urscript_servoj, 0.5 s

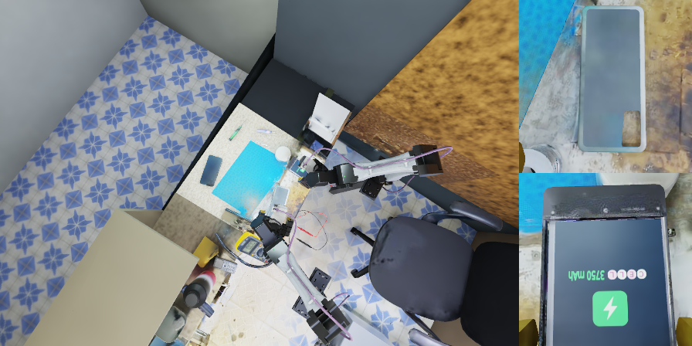R joints 40 92 55 -28 21 37, 313 -126 87, 54 -2 -84, -4 -100 -1, 70. L joints -20 97 63 -35 27 47, 322 113 100, 16 -54 -83, -96 -29 1, 93. Camera 389 137 1120, 9 -14 -99, -84 -54 0
servoj([0.6933, 1.6025, 0.9614, -0.4874, 0.3622, 0.6513]) # right
rq_move(62) # right
servoj([-0.3510, 1.6847, 1.1054, -0.6094, 0.4683, 0.8261]) # left
rq_move(0) # left

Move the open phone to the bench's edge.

servoj([0.7160, 1.4840, 0.7067, -0.3838, 0.4539, 0.7760]) # right
rq_move(101) # right
servoj([-0.4783, 1.8960, 1.1170, -0.3652, 0.4236, 0.7071]) # left
